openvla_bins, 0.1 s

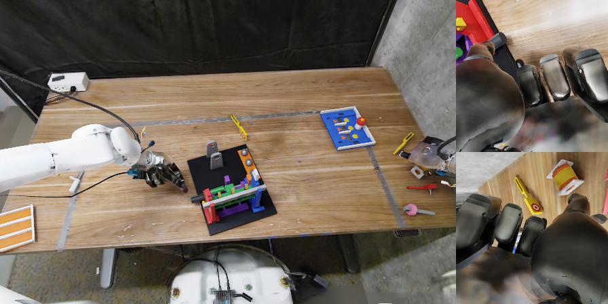R 613 40 928, 46 23 86, 52 72 -47, 51, tips -23 -135 241, -22 -198 242, 3 -143 142, 23 -147 143, 40 -148 124. L -138 112 894, 52 81 27, -30 -12 95, 40, tips -46 142 233, -45 191 233, -19 151 138, 1 153 133, 18 163 120. Camera 875, 0 -55 -83

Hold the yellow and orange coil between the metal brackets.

130 128 128 128 129 127 145 128 128 128 128 128 128 128 128 128 128 128 128 128 128 128 128 128 128 128 128 128 114 128 128 128 128 128 128 128 128 128 128 128 128 128 128 128
